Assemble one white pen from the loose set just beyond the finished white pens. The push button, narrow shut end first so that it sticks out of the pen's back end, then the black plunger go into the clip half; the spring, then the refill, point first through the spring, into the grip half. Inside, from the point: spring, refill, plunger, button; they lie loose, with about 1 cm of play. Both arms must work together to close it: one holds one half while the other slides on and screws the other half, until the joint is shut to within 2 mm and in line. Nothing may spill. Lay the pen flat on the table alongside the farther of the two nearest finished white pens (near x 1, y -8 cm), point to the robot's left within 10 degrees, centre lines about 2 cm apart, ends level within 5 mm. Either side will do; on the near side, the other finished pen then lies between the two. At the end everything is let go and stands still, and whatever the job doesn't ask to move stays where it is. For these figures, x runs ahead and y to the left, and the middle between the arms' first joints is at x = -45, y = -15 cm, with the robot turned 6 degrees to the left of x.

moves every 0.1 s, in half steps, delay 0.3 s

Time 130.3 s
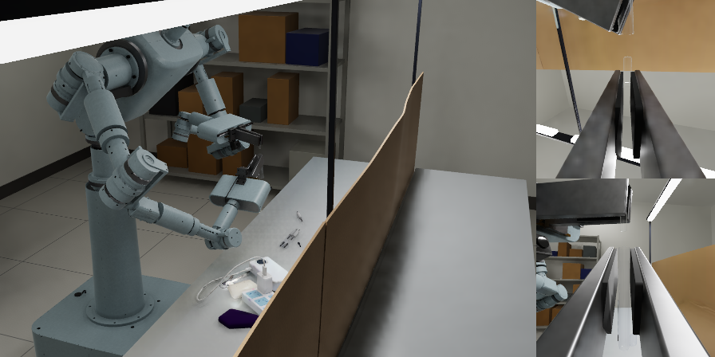C520 R493634686538453580590499456009e415617573 L494621685576507436564495576005e472657802

L500504500
L500504500499498502500
L500506500496498503500
L500506500
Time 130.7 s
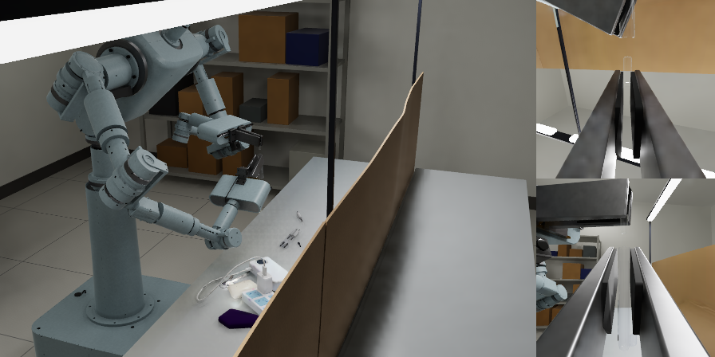C520 R493634686538453580590499456009e415617573 L494622685577507436564496577005e472657802

L500504500
hold
hold
hold
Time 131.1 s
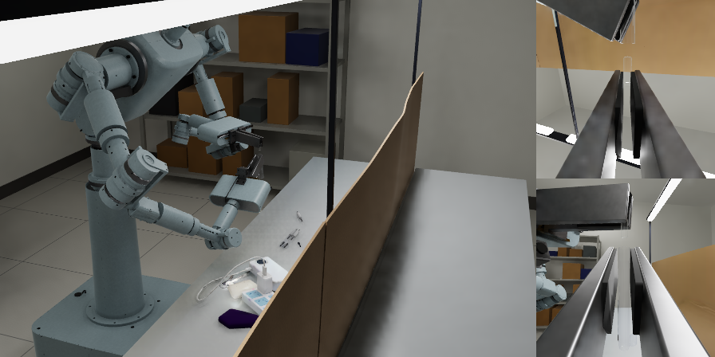C520 R493634686538453580590499456009e415617573 L494622685577507437563498577005e471657802

hold
L502502501
L502504501
L500504500
L500504500
L500506500
L500506500
hold
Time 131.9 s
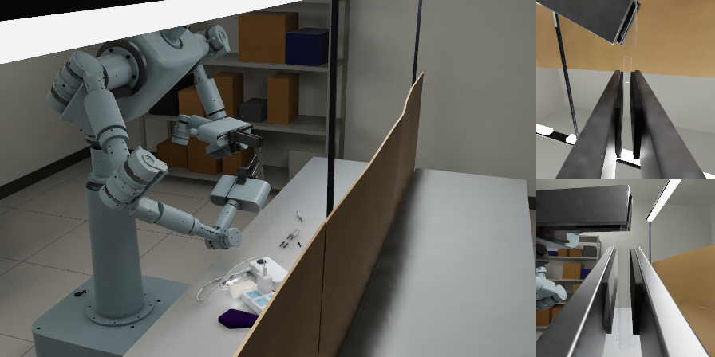C520 R493634686538453580590499456009e415617573 L494623685577506437563499577005e471657802

hold
hold
hold
hold
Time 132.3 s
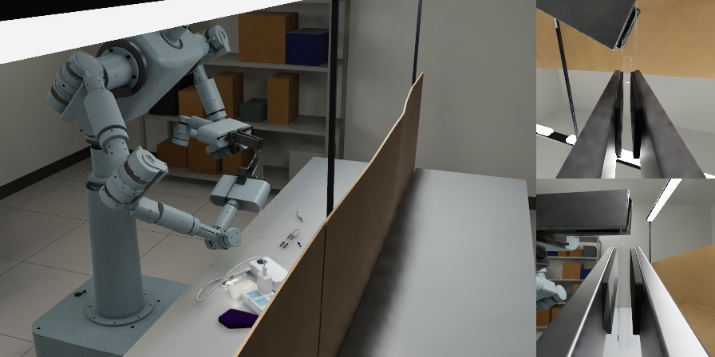C520 R493634686538453580590499456009e415617573 L494624685577506437563499577005e471658803

L500502500
R498500499 L500504500
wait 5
L500504500
L500504500
L499504502
L500506500
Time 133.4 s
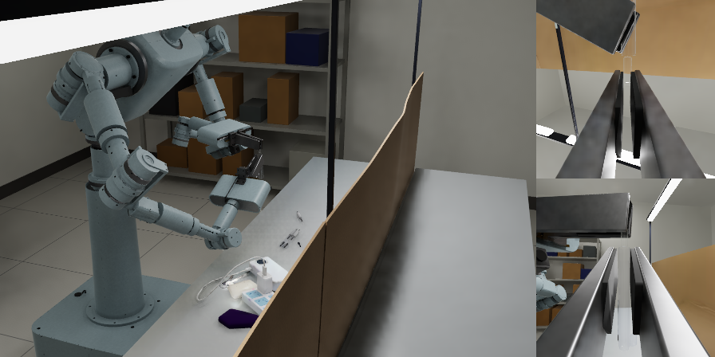C520 R493634685538453580590499456009e415617573 L494625685577506437563499577005e471658803

L500506500
hold
hold
hold
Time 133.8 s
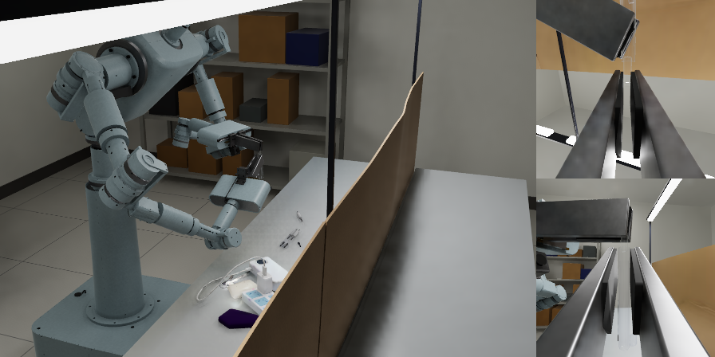C520 R493634685538453580590499456009e415617573 L494626685577506437563499577005e471658804

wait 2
L500504500
L500506500
L500504500500500500514
L500500500500500500508
hold
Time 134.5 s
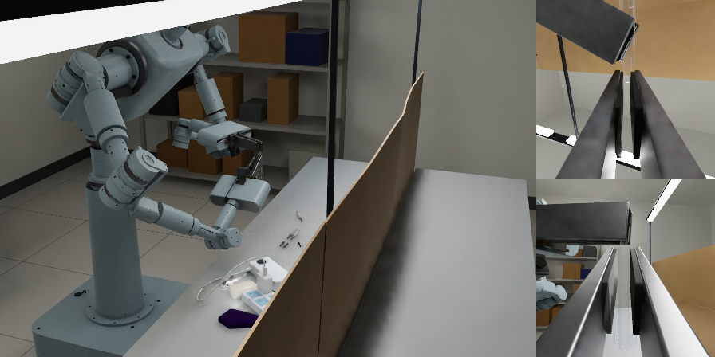C520 R493634685538453580590499456009e415617573 L494626685577506437563499577005e471658804

hold
hold
hold
hold
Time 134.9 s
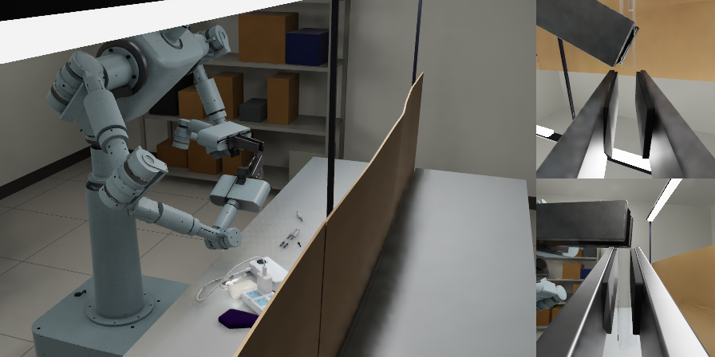C520 R493634685538453580590499456009e415617573 L494626685577506437563499577014e471658804

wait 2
L495498504
L492496507
L490490506500500500507
L492486507500500500507
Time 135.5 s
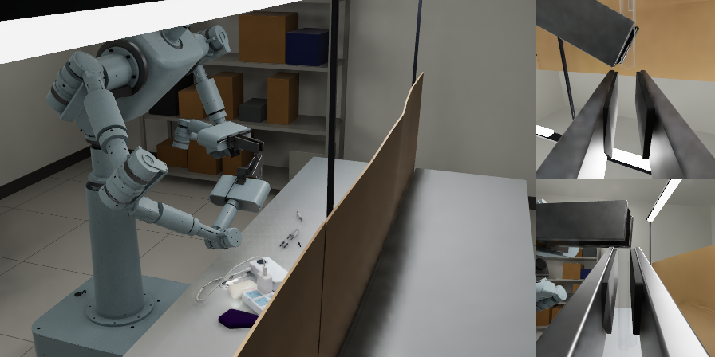C520 R493634685538453580590499456009e415617573 L493626685577506437563499577014e471658804

L496480503500500500524
L498474499500500500522
L498470499499500502505
L500474500
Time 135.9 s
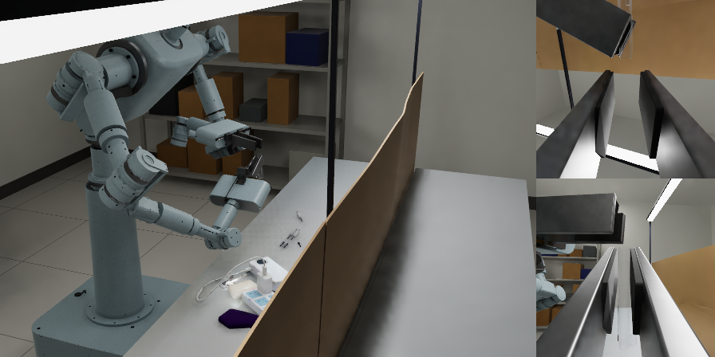C520 R493634685538453580590499456009e415617573 L492624687577506437563498577036e470658803

L500486500
L500496500
hold
hold
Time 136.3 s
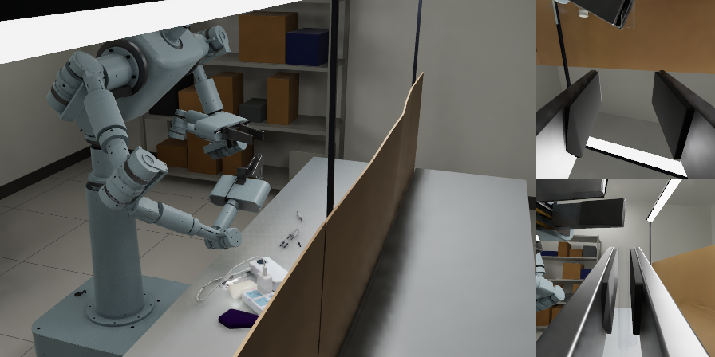C520 R493634685538453580590499456009e415617573 L492619687577507437563499577042e469658801

L510508503501500503500e508500506
L538528518500498513500e523498524
L570548540498494524500e543494543
L591558558499492531500e558490561
L600558572498490538500e566484572
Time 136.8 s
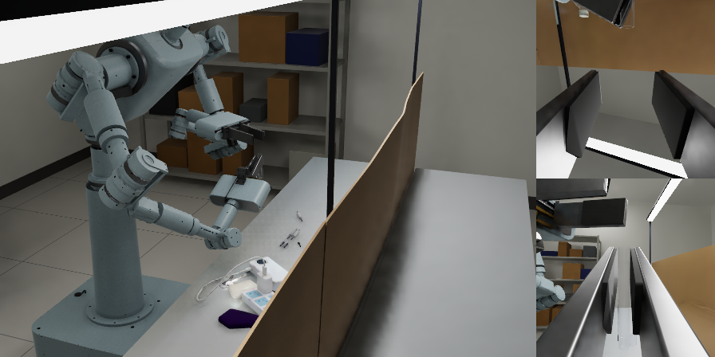C520 R493634685538453580590499456009e415617573 L495622688577511437563502578042e473657804

L600548581495488538500e568478577
L588534581495488536500e563474577
L572522577493488530500e552472569
L551512561495490522500e539476555
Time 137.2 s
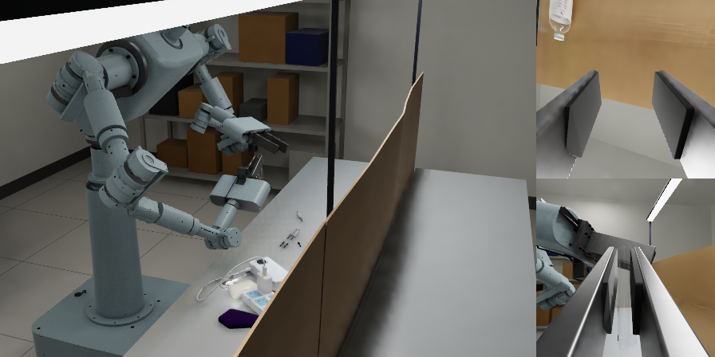C520 R493634685538453580590499456009e415617573 L515634702575531442554521582042e484654817

L530504537498494512500e523484533
L511498513e509494514
hold
hold
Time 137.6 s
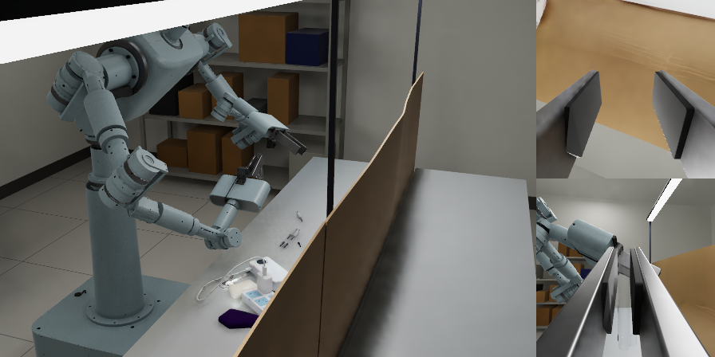C520 R493634685538453580590499456009e415617573 L527638716573543446543532584042e493650828

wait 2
L501504498e500500500
L502516492499498506500e503498495
L504530484498494512500e505496487
L507542479498492517500e508496481
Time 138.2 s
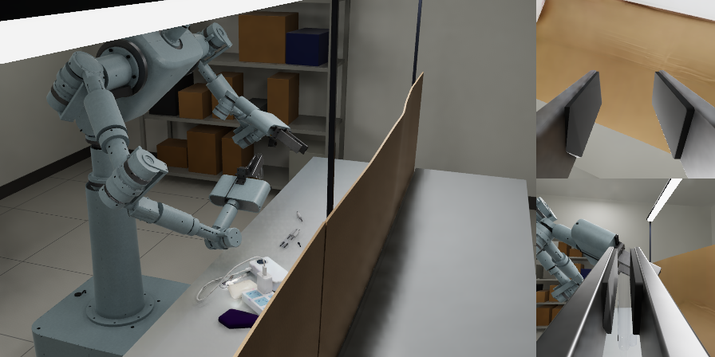C520 R493634685538453580590499456009e415617573 L527638716573543446543533584042e494649828

L509554475495490522500e510494478
L510562469495486527500e512492473
L512572470495482531500e514490465
L513576468494478533500e515488463
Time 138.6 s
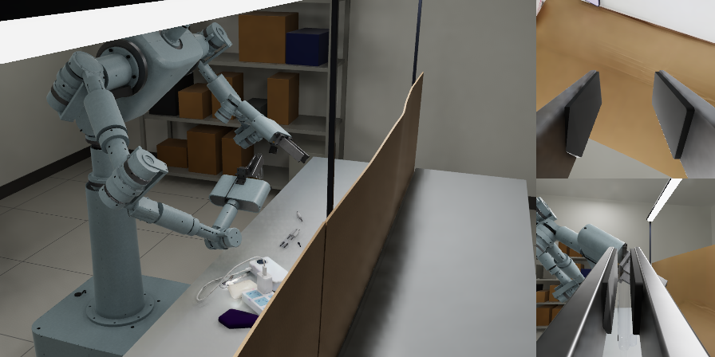C520 R493634685538453580590499456009e415617573 L528648712570551449532540585042e495648825

L513582471495474536500e516484457
L510582473495468538500e516482454
L510582478494464540500e515482451
L507578479493460539500e516480454
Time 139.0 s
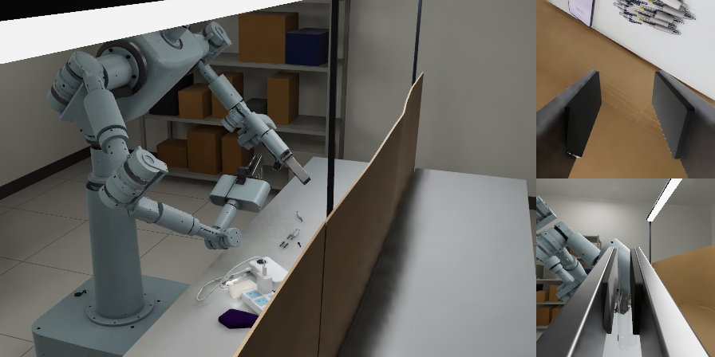C520 R493634685538453580590499456009e415617573 L531665705562566458505550587042e498645817

L506576485494456540500e515476451
L503568486495454538500e515474451
L497562489498450538500e513474450
L494556490498448538500e511472449
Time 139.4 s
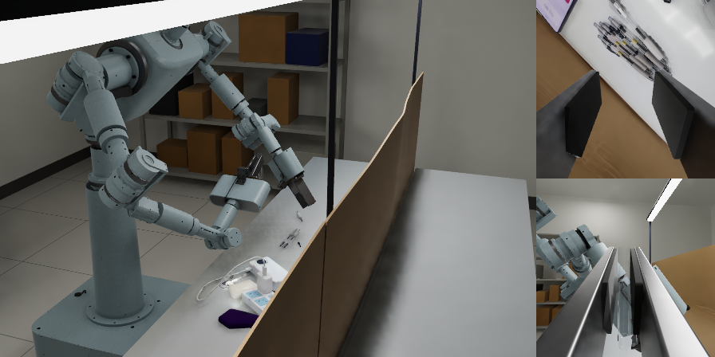C520 R493634685538453580590499456009e415617573 L532684701549583472462549579042e501641807

L491546491497448535500e510472456
L489538494499448531500e509472457
L488532493500448530500e507472458
L486524492502450526500e506474460
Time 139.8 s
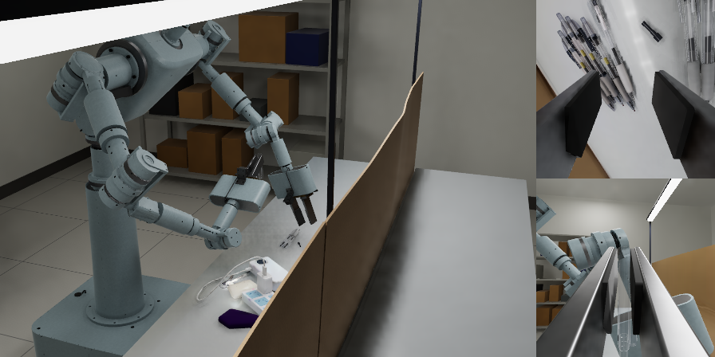C520 R493634685538453580590499456009e415617573 L531697700531594487422533553042e504635797

L485518494501452523500e504474463
L485512494502456522500e504476471
L485508494504460518500e502478471
L487504491501466514500e502482476
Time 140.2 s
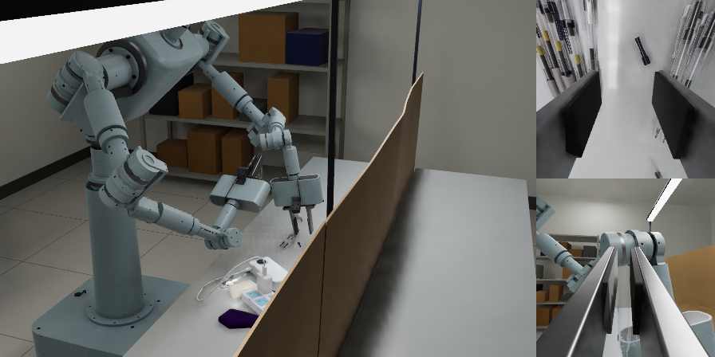C520 R493634685538453580590499456009e415617573 L527703699514599496403515518042e505630788

L490502493501474512500e501486482
L493500496502482508500e500490487
L495500497502490505500e500492491
Le499498497
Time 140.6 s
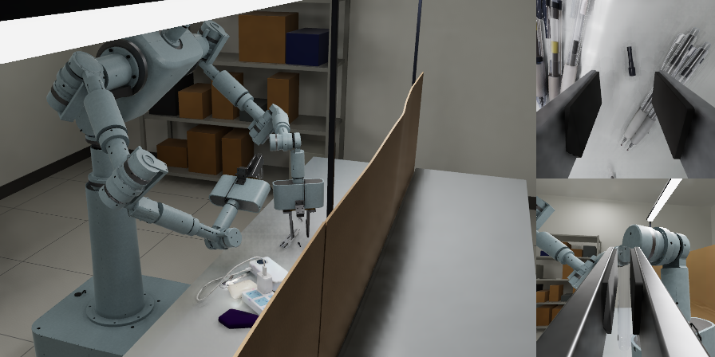C520 R493634685538453580590499456009e415617573 L525704698503600500400503491042e506626784

hold
hold
hold
hold
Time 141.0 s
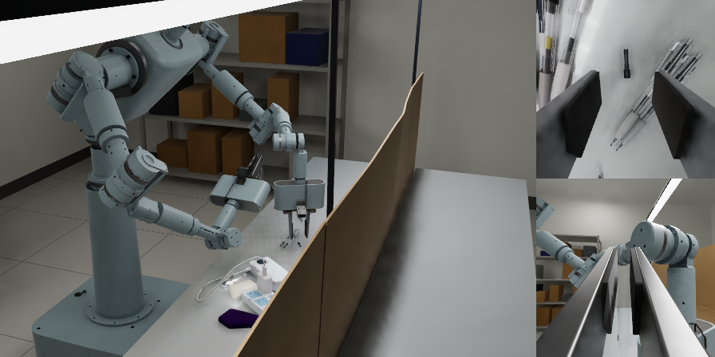C520 R493634685538453580590499456009e415617573 L524704697500600501401500487042e506625782

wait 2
L500504500500496500495
L500510500500492500495
L501510498500492500491
L498508499500496500491
L498508499500500500491
L500508500500500500491e511490501
L500506500500500500491e512488502
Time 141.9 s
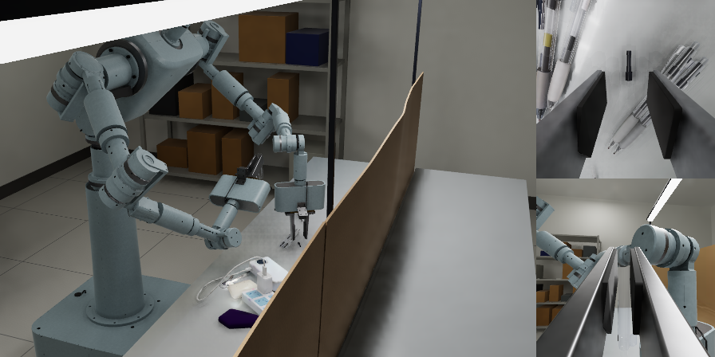C520 R493634685538453580590499456009e415617573 L524706697500600501402500482031e505625782

L504504502501500498491
L501506503501500498493
L500506500
L500504500
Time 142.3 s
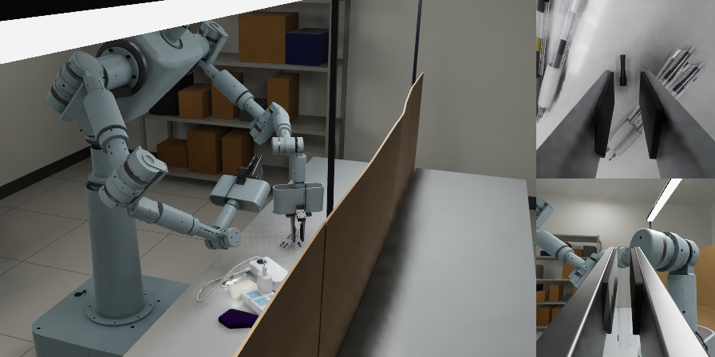C520 R493634685538453580590499456009e415617573 L523707696500600501402500482017e506624782

L500504500
L500504500e510490503
L500504500e512488502
L504504502
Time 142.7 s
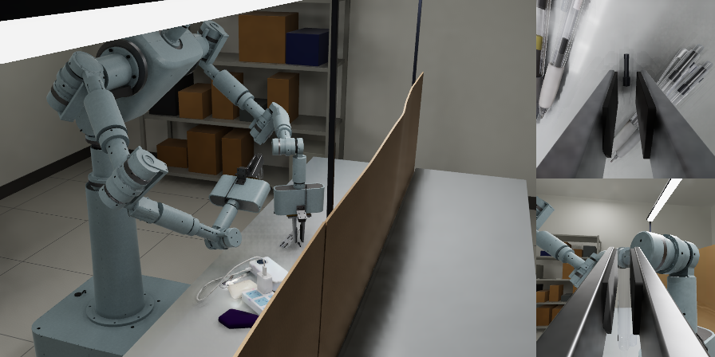C520 R493634685538453580590499456009e415617573 L524708696501600501402501482014e506624781

hold
L499504502
L500504500
L500504500
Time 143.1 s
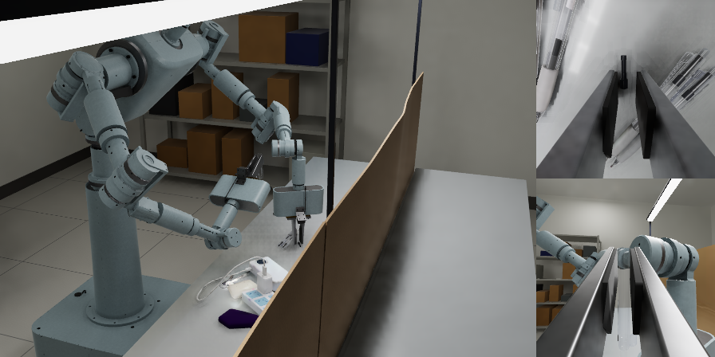C520 R493634685538453580590499456009e415617573 L523709696501600501402501483014e507623781

hold
L500504500e509490500
Le509490500
hold
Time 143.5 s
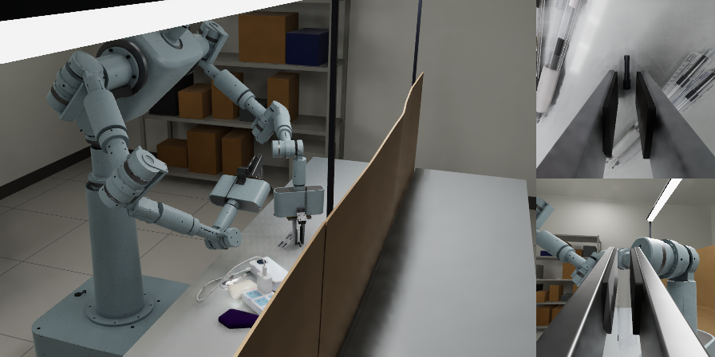C520 R493634685538453580590499456009e415617573 L524710696501600501402501482014e507623781

hold
hold
L498502504500500500495
L496504507500498500495
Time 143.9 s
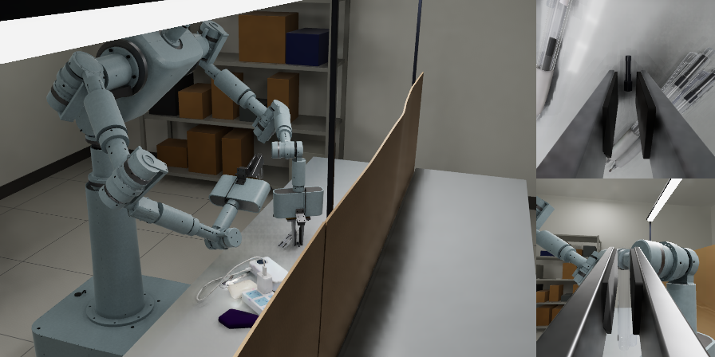C520 R493634685538453580590499456009e415617573 L523710696500600501402501483014e508622782

L498502508
L500500509
L500500504
hold
L500502500500502500495
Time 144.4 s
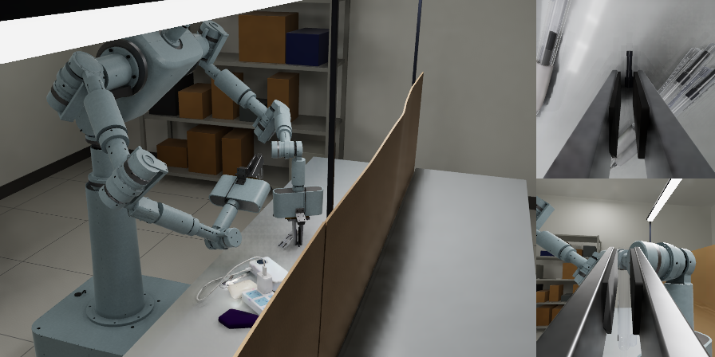C520 R493634685538453580590499456009e415617573 L523710697501600501402501482009e508622783

L500500500500502500495
hold
hold
hold
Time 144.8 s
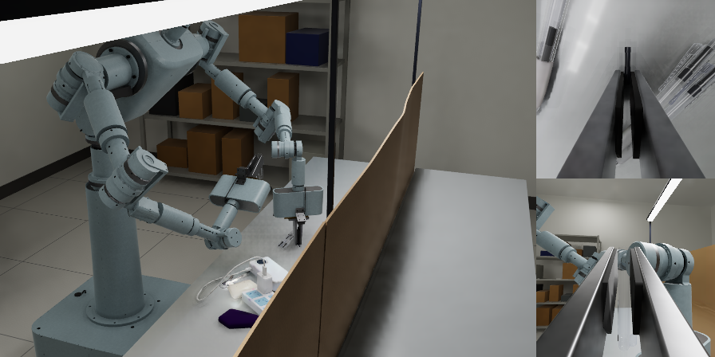C520 R493634685538453580590499456009e415617573 L523711698501600501402501482005e508622783

L498490499500500500508
L501476498
L501484498e513484500
L503484499e514482503
L504478502
L501476498
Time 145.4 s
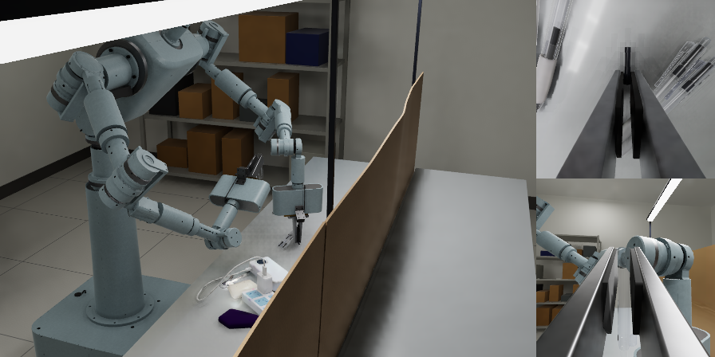C520 R493634685538453580590499456009e415617573 L523708698500600501402501482005e509621783

L501478498
L501488498
hold
hold
